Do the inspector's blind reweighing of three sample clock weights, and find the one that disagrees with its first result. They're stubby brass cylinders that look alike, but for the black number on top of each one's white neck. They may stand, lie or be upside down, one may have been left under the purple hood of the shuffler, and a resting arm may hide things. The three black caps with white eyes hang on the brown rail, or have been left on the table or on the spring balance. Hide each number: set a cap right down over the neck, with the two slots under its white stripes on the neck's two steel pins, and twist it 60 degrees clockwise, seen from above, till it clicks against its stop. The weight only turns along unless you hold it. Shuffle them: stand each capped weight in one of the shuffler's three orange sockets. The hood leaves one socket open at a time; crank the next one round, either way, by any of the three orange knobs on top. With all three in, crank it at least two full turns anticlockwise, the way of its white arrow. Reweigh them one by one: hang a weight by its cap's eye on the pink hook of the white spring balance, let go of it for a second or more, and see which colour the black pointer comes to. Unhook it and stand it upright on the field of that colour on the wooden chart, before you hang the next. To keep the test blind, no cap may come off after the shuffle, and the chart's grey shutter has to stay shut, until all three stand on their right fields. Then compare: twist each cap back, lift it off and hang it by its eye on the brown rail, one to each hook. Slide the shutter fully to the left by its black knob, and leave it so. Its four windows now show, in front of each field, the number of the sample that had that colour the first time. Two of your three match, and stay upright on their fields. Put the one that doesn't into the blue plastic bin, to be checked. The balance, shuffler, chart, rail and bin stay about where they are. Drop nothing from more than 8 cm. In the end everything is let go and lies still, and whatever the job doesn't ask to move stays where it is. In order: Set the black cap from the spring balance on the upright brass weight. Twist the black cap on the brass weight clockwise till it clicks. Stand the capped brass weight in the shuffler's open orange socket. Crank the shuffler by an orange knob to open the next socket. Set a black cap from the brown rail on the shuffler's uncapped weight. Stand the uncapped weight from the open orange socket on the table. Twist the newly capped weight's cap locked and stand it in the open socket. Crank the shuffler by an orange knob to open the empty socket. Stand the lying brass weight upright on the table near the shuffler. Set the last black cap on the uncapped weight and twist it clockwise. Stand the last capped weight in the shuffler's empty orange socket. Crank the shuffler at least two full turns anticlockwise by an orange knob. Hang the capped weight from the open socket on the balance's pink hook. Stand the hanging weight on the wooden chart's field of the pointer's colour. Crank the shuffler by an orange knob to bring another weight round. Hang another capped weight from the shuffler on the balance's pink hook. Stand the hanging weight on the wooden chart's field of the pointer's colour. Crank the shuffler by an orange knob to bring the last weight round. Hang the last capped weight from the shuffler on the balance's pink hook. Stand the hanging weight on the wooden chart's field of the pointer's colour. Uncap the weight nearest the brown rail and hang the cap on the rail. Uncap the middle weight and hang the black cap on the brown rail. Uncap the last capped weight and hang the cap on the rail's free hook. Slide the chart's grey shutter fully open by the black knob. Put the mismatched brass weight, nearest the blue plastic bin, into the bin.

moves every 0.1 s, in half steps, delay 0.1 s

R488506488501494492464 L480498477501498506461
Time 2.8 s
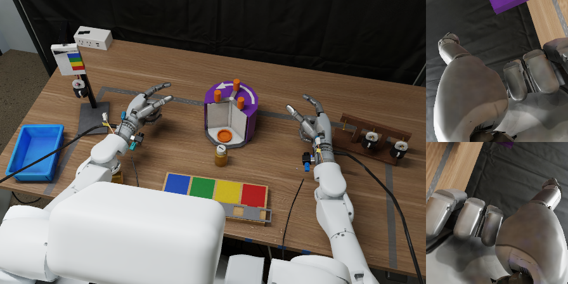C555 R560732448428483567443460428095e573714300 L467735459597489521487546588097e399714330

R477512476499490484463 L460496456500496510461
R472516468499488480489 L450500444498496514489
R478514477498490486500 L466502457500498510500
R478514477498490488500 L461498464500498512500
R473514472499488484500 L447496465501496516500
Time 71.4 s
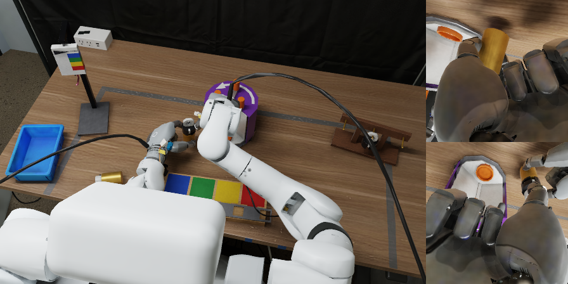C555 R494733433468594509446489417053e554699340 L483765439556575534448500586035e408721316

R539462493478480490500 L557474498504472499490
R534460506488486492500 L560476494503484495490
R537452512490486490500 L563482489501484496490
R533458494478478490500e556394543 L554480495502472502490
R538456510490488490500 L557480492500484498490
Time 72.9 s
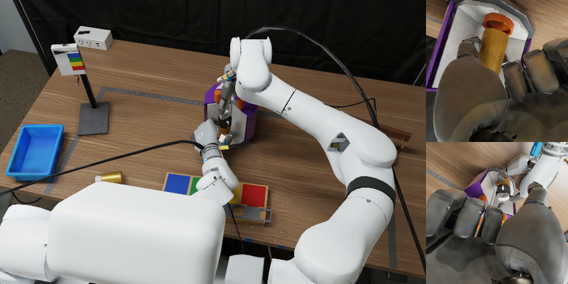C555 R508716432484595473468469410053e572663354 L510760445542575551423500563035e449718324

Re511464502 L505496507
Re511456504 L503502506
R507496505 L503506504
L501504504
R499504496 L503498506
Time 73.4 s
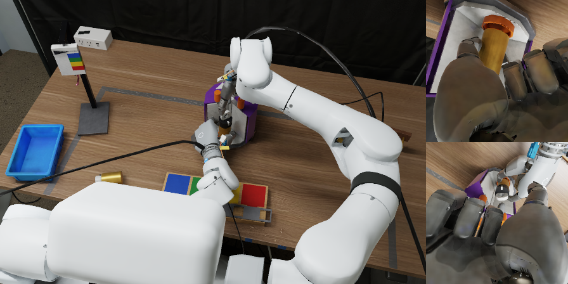C555 R508716432484595473468469410054e573659354 L510762446542575552423499564035e450717325

R500504498e506478501 L501494506
Re504480501 L503490506
R503496504 L503490506
L503490506
L501490504
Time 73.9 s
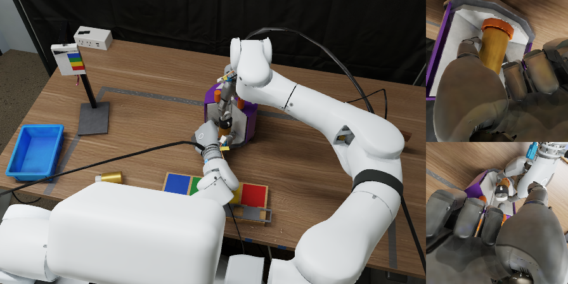C555 R508716431484595473468469411054e573657354 L510763446542575552423499564035e450717325

L501492504
L500494502
L500496502
hold
hold
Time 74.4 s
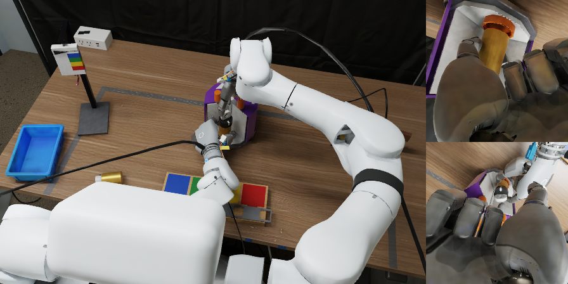C555 R508716431484595473468469411054e573657354 L510762446542574552423499564035e450717326

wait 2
R500500498500500500540 L500502498
R500500498500500500540 L499504496498500498490
R500500500500500500518 L499512496
Re504480501 L497520496
Re504476501 L497518496
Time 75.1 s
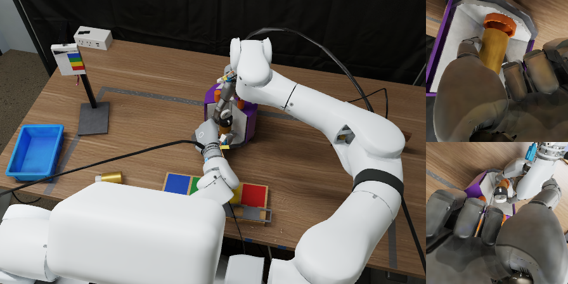C555 R508716431483595472468468411093e574656354 L511762446543574552423500564035e450717326

R505498503 L499518496
R500500500 L499520496
L499518496
L498512498
L497512496
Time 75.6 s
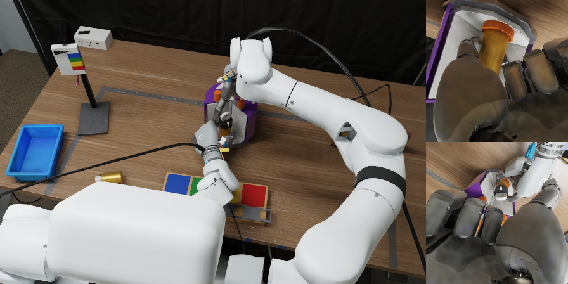C555 R508716431484595473468469411093e574654355 L511764446543574553423499563035e451717325

L497512496
L497512496
L497512496
L497510496
L497510496
L497510496
L500510498
L500510498
L497510496
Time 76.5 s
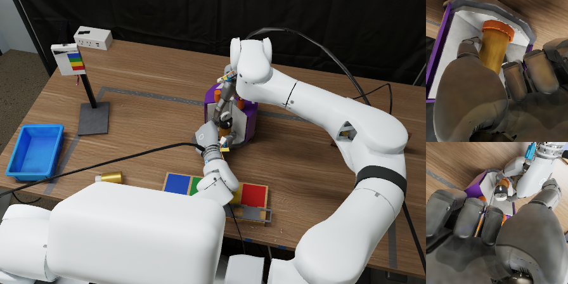C555 R508716431483595473468469411093e574654355 L511764447543574553423499563035e451717326

L497510496
L497508496
L497508496
L499508496
L497514494
L497520494
L497520494
L497520492
L497520492
